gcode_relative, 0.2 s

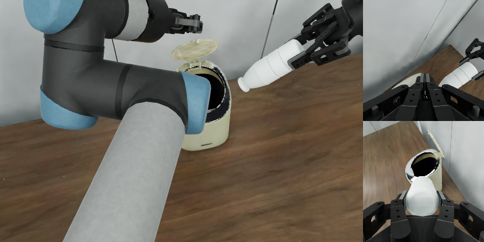R 590 -248 256, 10 72 -69, 92 -33 -21, 46. L 656 -64 304, 31 -72 -62, -66 -64 40, 1. Camera 191 76 780, 50 -13 -86, -25 -97 0

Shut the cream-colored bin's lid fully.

T1 G91 G1 X4.0 Y2.1 Z-10.4 A-6.8 B2.4 C-3.6 S5.7
T2 G91 G1 X11.2 Y-0.7 Z-2.9 A5.6 B-5.0 C-1.0 S0.4
